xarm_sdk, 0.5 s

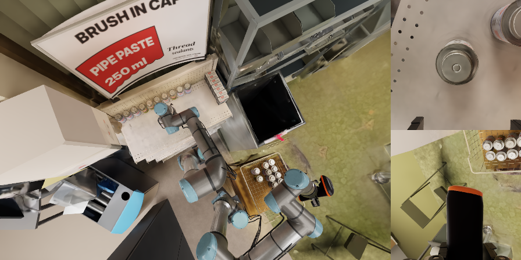R 363 -174 519, 45 -59 -67, 35 81 -48, 40. L -73 603 169, 22 7 -97, -41 91 -3, 88. Camera -73 251 1365, 6 14 -99, 90 -44 -1
right.set_servo_cartesian([363.5, -174.0, 518.7, -144.5, 34.4, 178.7])
right.set_gripper_position(384)
left.set_servo_cartesian([-73.2, 603.2, 168.6, -178.3, 13.4, -155.5])
left.set_gripper_position(850)

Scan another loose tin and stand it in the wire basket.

right.set_servo_cartesian([363.5, -174.1, 518.6, -144.5, 34.4, 178.7])
right.set_gripper_position(4)
left.set_servo_cartesian([-104.6, 576.0, 142.7, -180.0, 14.7, -156.9])
